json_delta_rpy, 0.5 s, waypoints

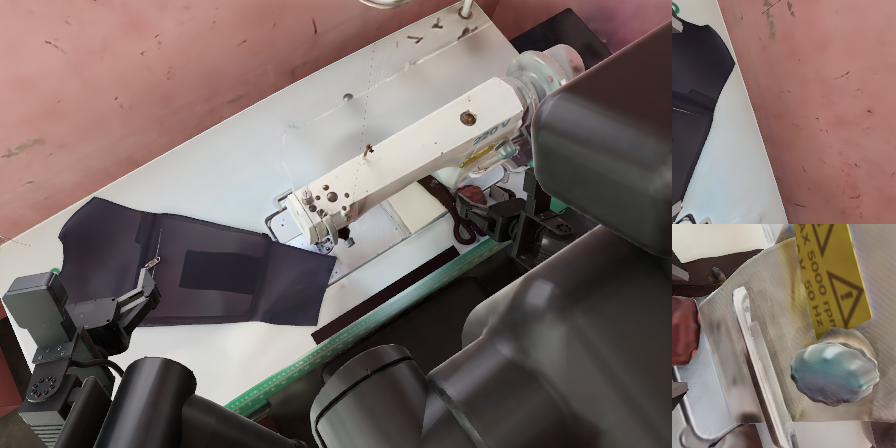R 226 -174 29, 81 -3 -59, -20 -95 -24, 74. L 361 440 273, 77 -28 -57, -36 -93 -2, 107. Camera 83 240 939, 25 -15 -96, -53 -85 0

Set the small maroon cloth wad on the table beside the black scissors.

{"right": {"position": {"x": 2.9, "y": 0.7, "z": -3.0}, "rotation": {"roll": -0.2, "pitch": -0.2, "yaw": 0.4}, "grip": 0.22}}
